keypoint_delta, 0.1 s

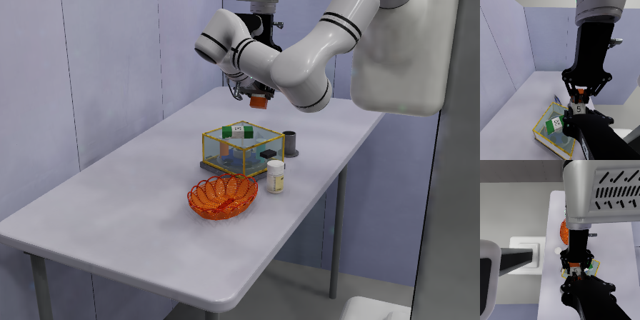R 48 340 1294, -3 100 -8, -95 0 32, 16. L 47 383 1291, 27 54 80, 95 0 -32, 36. Camera 592, 0 39 92, 100 -1 0

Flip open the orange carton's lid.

R499500500496500502504500499 L500500500494500502506500498
